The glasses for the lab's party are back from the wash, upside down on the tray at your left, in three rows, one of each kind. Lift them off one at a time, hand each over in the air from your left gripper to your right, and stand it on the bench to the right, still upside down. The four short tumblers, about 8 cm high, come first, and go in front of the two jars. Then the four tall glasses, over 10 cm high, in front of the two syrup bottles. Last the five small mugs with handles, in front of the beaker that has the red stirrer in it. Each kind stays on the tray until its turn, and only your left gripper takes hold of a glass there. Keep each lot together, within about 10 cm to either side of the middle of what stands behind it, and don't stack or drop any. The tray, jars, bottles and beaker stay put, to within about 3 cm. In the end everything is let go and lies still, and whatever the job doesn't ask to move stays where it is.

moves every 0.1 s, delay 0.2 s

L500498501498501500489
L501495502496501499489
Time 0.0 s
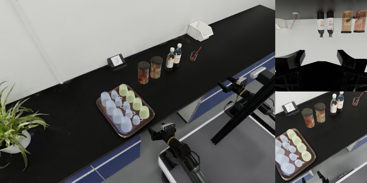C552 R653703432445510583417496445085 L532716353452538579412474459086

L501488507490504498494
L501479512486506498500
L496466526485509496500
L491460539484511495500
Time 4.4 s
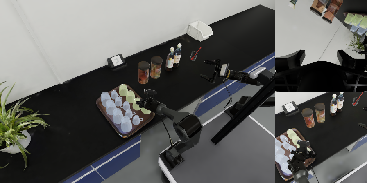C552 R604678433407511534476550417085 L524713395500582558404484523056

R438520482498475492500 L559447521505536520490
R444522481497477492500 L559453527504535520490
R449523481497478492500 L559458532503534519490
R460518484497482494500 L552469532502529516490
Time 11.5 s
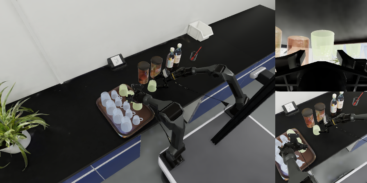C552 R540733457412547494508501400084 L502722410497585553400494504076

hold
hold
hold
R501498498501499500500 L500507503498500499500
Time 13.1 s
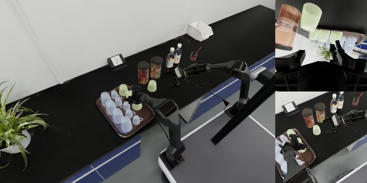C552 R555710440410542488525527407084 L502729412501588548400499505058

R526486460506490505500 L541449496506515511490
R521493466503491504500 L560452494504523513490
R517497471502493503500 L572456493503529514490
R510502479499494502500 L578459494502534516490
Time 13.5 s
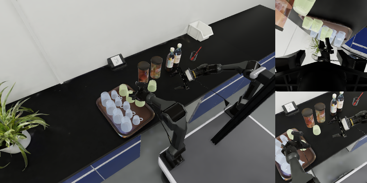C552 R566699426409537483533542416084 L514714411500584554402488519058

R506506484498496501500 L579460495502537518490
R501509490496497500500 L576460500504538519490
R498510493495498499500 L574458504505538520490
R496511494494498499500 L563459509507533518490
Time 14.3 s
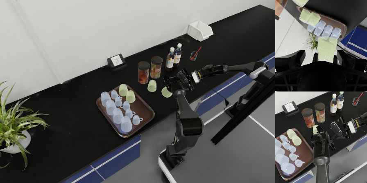C552 R570697422408535481535548419084 L562692408515584552453460578058

R498509497495499499500 L503490507505503504490
R499506499497499499500 L499493507504501503490
R500502499 L499494507504500502490
L499494507504500502490
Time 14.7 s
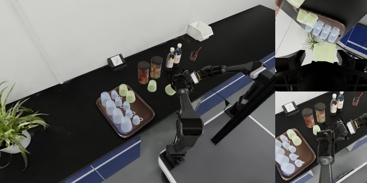C552 R569699421409535478537543418084 L564690408516584552458457580058

L499494508504500502490
L499494507504500501490
L499495506503499500490
L499498504
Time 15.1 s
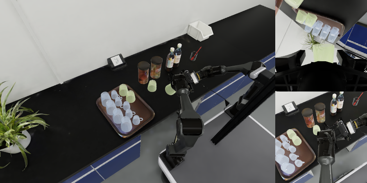C552 R569700421409535477537542417084 L564689408515583554460456580058

L500499503
hold
hold
hold
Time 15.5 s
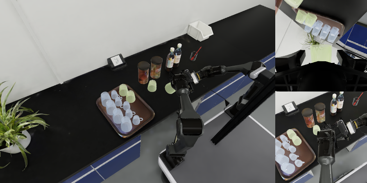C552 R569700420409535477537542417084 L564689409514582555459454579058

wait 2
R489498497501498501500
R479496492502496502500
R472495487502494503500
R470496483502493503500
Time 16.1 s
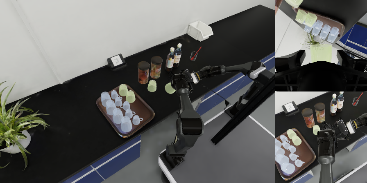C552 R567699421409534476538544418084 L564689409514582555459454579058

R477497487502495502500
R484497491501497502500
R492497496501499501460
R496497498501499501460
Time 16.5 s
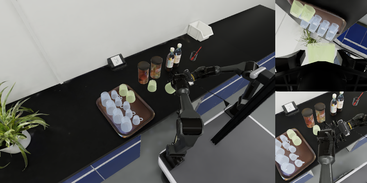C552 R559699416410533470543545422084 L564689409514582555459454579058

R498497499501500501460
R498497499500500501460
R498497499501500501460
R498497499
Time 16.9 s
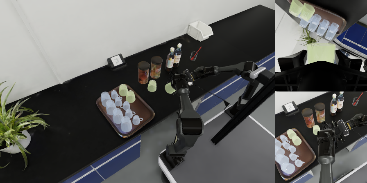C552 R558699416411533470543545422069 L564689409514582555459454579058

R498497499 L500500499500500500525
R499497500 L500500499500500500525
R501499504500502500490 L500498498501500500521
R504498507499503500490 L500498496
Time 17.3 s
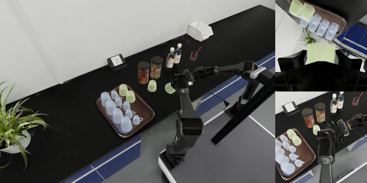C552 R558699416411533470543545422069 L564689410514582556459454578070

R507504520496508499490 L497495495501499500500
R511510532492513497490 L495492494502497499500
R510521550487521496490 L487493498502492497500
R508528562483526495490 L480496503501488495500
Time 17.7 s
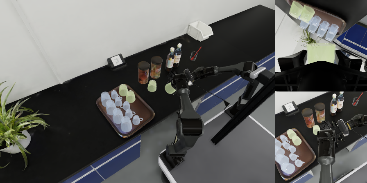C552 R559702419410534473540543419069 L564687410514580558458452577082

R501536570481528495490 L467504511500481492493
R496540573481527495490 L459509517499476491493
R489539572483524497490 L451519523497472488495
R483533571486522500490 L445526525496470487500
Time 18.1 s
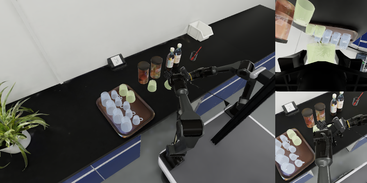C552 R560715439408538494516524404069 L556685413509578562442454567076

R481529564489519502490 L440530523496469487500
R482527557491516503490 L439530521497468486500
R486523543493511503490 L438530516498469486500
R490518531495507503490 L437529513499469487500
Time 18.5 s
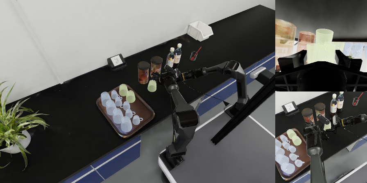C552 R555732460410543511493509401069 L538694423499581559417467544075

R494508518497503503490 L437529508500470488500
R495499509499501503490 L438528505500470488500
R496489504501499504490 L438529500500470488500
R497486502502498504490 L439528496501471488500
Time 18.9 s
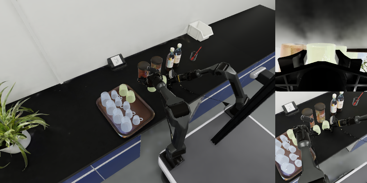C552 R553744467412546515485502401069 L517705429490582556403480512075

R499486501502498503516 L445527493501474490500
R500485500502498503516 L451525492501477491500
R505482499502499503513 L462520492501482493500
R510478498502499502500 L471515492501486495500
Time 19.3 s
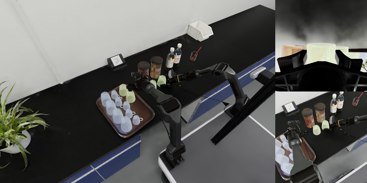C552 R553744468412545515484502401077 L499715430484584551402491484075

R520472496502500502500 L483507493500491497500
R527466496502501502500 L490501495500495498500
R528467495 L495496496
R526470495502500502500 L497493495
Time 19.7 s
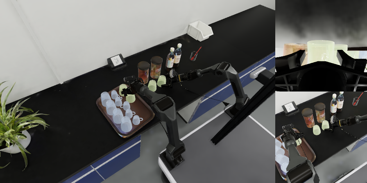C552 R557740467413546517482501402084 L490723429481586548405497469075

R517478495 L499492495
R509484496502498502500 L499492495
R504488496502497502500 L499492495
R503489496502497502500 L499492495
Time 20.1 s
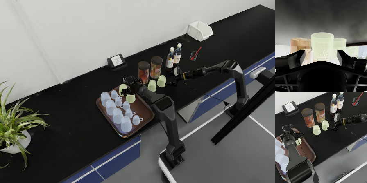C552 R563735467413546519479501402084 L489724429481586548405497468075

R503489496502497501500 L499492495
R503489496502497501500 L500493496
R502491496502498502500 L501495497
R501495497 L501498498
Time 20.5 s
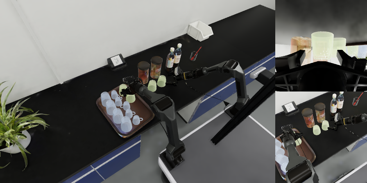C552 R563733466413545519480502402084 L488722429481585548405497468075

R501499498 L501500498
L501501499
hold
hold
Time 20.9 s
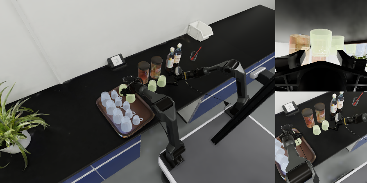C552 R564732465412544518481502402084 L489721428481585548405497468075

hold
R499498498500499500500 L500509502499500499500
R499496496501498500500 L499516504498500499500
R498490489503496501500 L499522505497501498500
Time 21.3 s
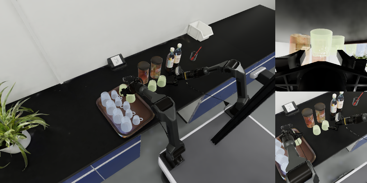C552 R564732466412544518481502402084 L489721428481585548405497468075

R497486483504493501500 L499526507497501498500
R496479473507489501500 L498520508498501499491
R495475465509486501500 L498513508499500499491
R496471456511483502500 L498505507500500500460
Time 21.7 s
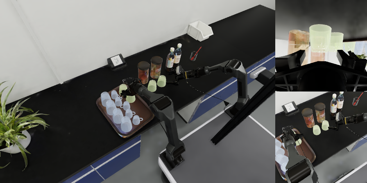C552 R564727463411542516485505401084 L488729428483588544405498468071

R497469450512481502500 L499502506501500501460
R501469447512480502500 L500497504501500501460
R503470446513481502500 L499492503502500501460
R506473445512481501500 L504480503504502503460
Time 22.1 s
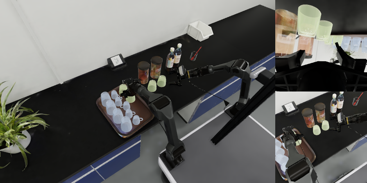C552 R563717452407537505501516401084 L488730429483588544405498468057

R509477447513482501500 L508468503505504505490
R510482452511483500500 L524454505505511508490
R511487456510485500500 L539446508505518510490
R509493465508488499500 L560448508503528513490
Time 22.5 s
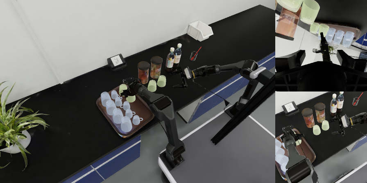C552 R566703433406533488524534409084 L490723429482587547404496471057

R508498472506491499500 L573454507501534514490
R505504482504494498500 L581459502500539516490
R502507489502497497500 L583463498500541516490
R499510496500499497500 L583465491500542517490
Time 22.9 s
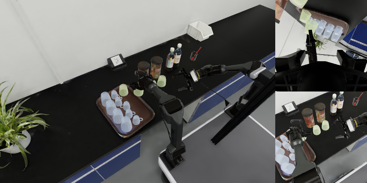C552 R569697422408532478535543417084 L513708429489584553402484506057

R498512500499501497500 L582467486501542517490
R497512502498502497500 L580470479502542517490
R496512503498502497500 L577473475502542517490
R496512503498503497500 L565479474502537515490
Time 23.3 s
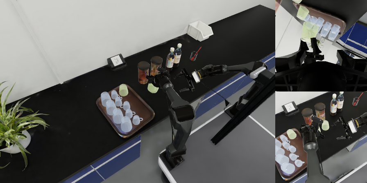C552 R570696420408533477537545419084 L542696422502583556421467551057

R496512503498503497500 L555483475502533514490
R497511504498503497500 L538491483502523510490
R497510505498503497500 L525496490501516507490
R498507504498502498500 L513501498500508503490
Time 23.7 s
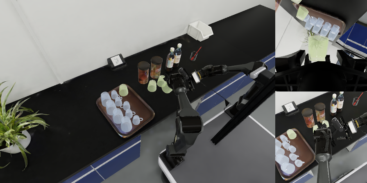C552 R570697420409533477537545419084 L561689410512582556453455576057

R499503502 L506503503500504501490
R499501501 L503504505
L503505506
L503505507
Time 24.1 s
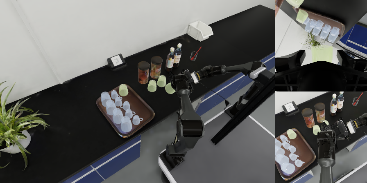C552 R569699421409535478537543417084 L564688408513582556459453578057

L503504507
L502504507
L502504506
L502502505
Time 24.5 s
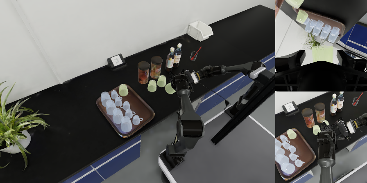C552 R569699421409535478536542417084 L564688408513582555460453579057

L502500503
L501499502
L500498501
L500498501
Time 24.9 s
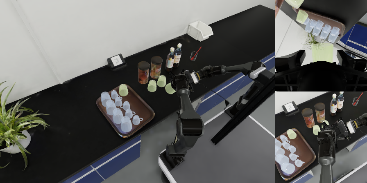C552 R569699421409535478536542417084 L564689409513582555459454579057

L500498501
L500498501
hold
hold
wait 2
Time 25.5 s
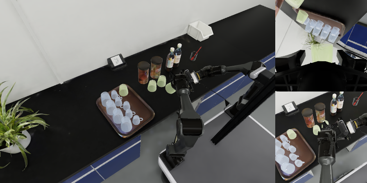C552 R569699421409535478536542417084 L564689409514582555459454579057

R491498494501497501500
R481496489502495502500
R475494485502493503500
R473493483502493503500
R480494487502495503500
R487494491502496502500
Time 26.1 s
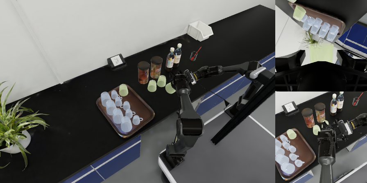C552 R562699417410534472541544420084 L564689409514582555459454579057

R494495497501498502460
R497494500501499502460
R499495500501500501460
R500495499501499501460
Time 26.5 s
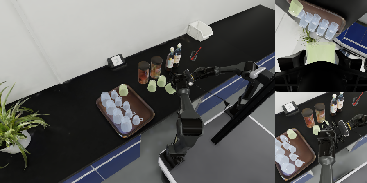C552 R559699415410533470543544421069 L564689409514582555459454579057

R500495499501499501460
R500495499501499501460
R500495499 L499500500500500500526
R500495499 L499500500500500500526
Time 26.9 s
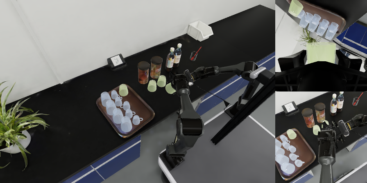C552 R558699415411533470543544421069 L564689409514582555459454579057

R501497501500501501490 L499497498501500501521
R500497504498503502490 L499497494500500500500
R492504512492509502490 L493493494501496499500
R483512519487514502490 L487489495502492497500
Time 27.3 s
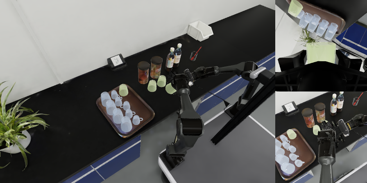C552 R558699415411533470543545422069 L564688410514581557459452578082

R472532529480522500490 L473490502501484494500
R464548535476528498490 L459492510499476491500
R466561536477530496490 L443501521497469488493
R471565534479529494490 L433513528494464485493
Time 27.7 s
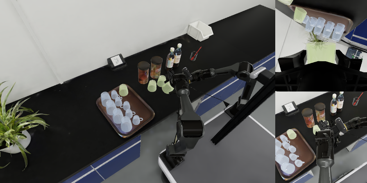C552 R551710422406529483525527407069 L558683412510578562445452569082

R480554525485521495490 L426525530492463484500
R486542517490515497490 L423529530492463483500
R491521508496507500490 L422530527493465484500
R493506501 L422530524495466485500
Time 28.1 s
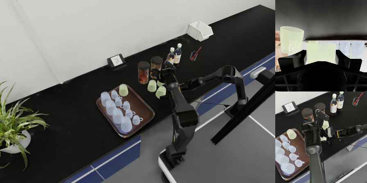C552 R545737431409542505496503400069 L535687426497580560415467541076

R493491498503498505490 L423530520497468487500
R493484497504496506490 L423530518498469488500
R495484495504496505517 L423529514499470489500
R496484495504496505517 L422528511501471490500
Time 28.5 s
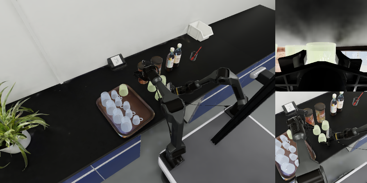C552 R544743433411544508490500400069 L508698438488583555402482506076

R502479494504496504514 L430528505501475491500
R509474494504496504500 L437528502501478493500
R521467493504497504500 L455524497500484494500
R530464492504498503500 L469519495499488496500
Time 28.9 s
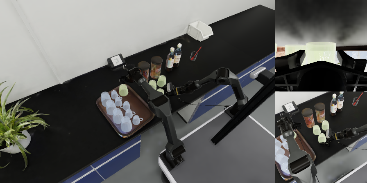C552 R545742432410544509490500400084 L482713445481584551403494475076

R532466493504498503500 L484507493498494498500
R530469494503498503500 L493497494498497499500
R519478496503498503500 L498488493
R510485497503497503500 L500483493
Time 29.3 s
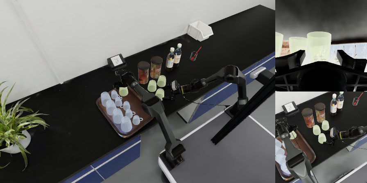C552 R554734430411544510489500401084 L474724446481586547406498465076

R504490497504496503500 L501482492
R503491498503497503500 L501481492
R503491497503496503500 L501482492
R503491497503496503500 L501482492
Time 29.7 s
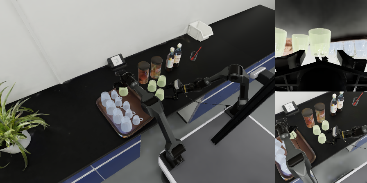C552 R556732430411544510489500401084 L474724446481586547407499464076

R502492497503497502500 L501483493
R500495497503498501500 L501486495
R500498498 L500493497
L500500498
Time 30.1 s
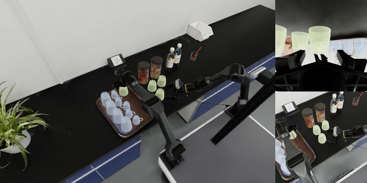C552 R557730430409541509491502400084 L474720445480586547406497465076

L500503499
L499502499
hold
hold
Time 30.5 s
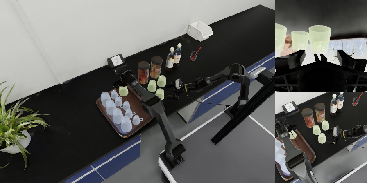C552 R557730430409541509491503400084 L474719444480586546406497465076

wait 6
R500498500500499501500 L499509504
R500495500 L498518507499501500500
R500487498502496503500 L497525509499501499500
R501481497504493504500 L496528511499501499500
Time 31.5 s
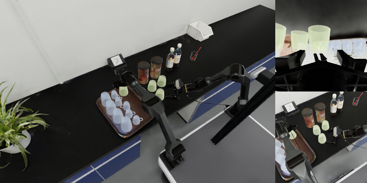C552 R557730429409541509492503400084 L474720444480587546407497465076

R503472496506490505500 L497520510499501500491
R505467495508489506500 L498512509500501500491
R508461493511486506500 L499503506501501501460
R511458491512484506500 L500500504501501501460
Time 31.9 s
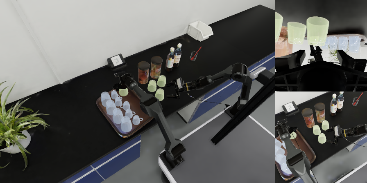C552 R557722427407536502502511401084 L473730446482588544406498465068

R516460490514483504500 L502495502501501501460
R519463489514483503500 L502490502502501501460
R519470492514486502500 L510479503502504503460
R518477495512488500500 L518468504503507505490
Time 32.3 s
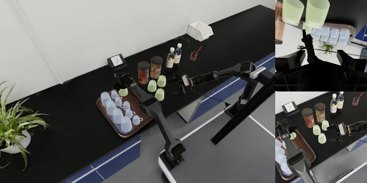C552 R562708423406531487522528407084 L473730446482588544406498465058

R515485500510492499500 L536455506503514507490
R513491504507495498500 L552444510504521510490
R508496507504499498500 L568441510504527512490
R504498510502502498500 L578444508503531513490
